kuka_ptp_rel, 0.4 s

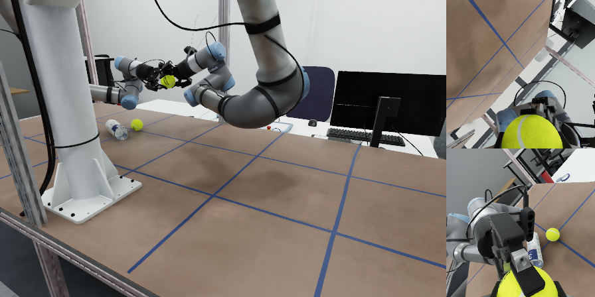R joints 45 -47 82 -11 132 65, 495 21 330, 1 88 -47, 66 -36 -66, 67. L joints -44 -134 -71 -199 -125 -160, 493 4 331, -2 -98 -21, 67 -17 73, 68. Camera -507 -817 520, 81 44 -38, 48 -88 1

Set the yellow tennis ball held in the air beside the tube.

R: PTP_REL {A1 0.49, A2 -0.42, A3 0.75, A4 -0.39, A5 0.41, A6 0.23}
R: GRIP(87.5)
L: PTP_REL {A1 -0.58, A2 0.49, A3 -0.88, A4 0.12, A5 -0.41, A6 -0.47}
L: GRIP(27.9)
